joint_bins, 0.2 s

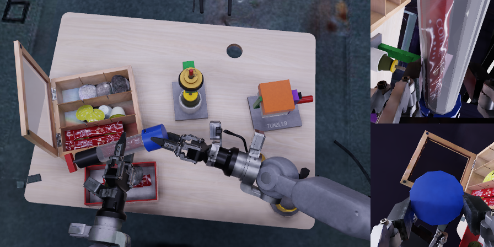R joints -6 42 -70 96 116 4 -38, 415 83 212, 22 97 5, 50 -7 -86, 54. L joints 98 -69 -11 -124 -114 -22 11, 407 157 190, 100 -5 -8, 10 29 95, 40. Camera 169 -5 1165, 29 3 -96, 9 -100 0

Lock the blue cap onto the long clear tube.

131 122 129 140 143 119 146 36 128 128 128 128 128 128 128 0
